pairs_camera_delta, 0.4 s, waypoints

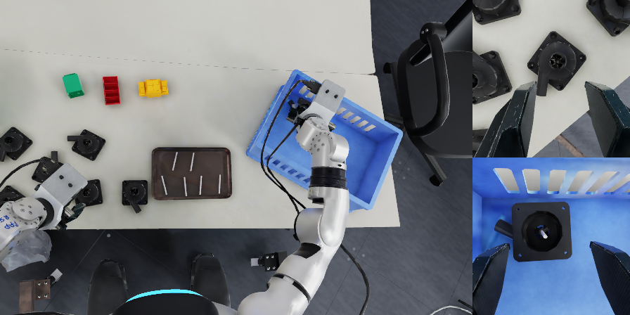R 164 -95 873, 12 -30 95, 88 48 4, 63. L -315 80 746, 11 -11 99, 75 67 -1, 39. Camera 860, 18 -21 -96

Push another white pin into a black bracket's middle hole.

R: position x=-26 y=-16 z=-74 rotation rx=+17.6 ry=+3.7 rz=-14.3 grip=-11 | L: position x=+0 y=+0 z=+0 rotation rx=+0.1 ry=+0.1 rz=-0.4 grip=+2
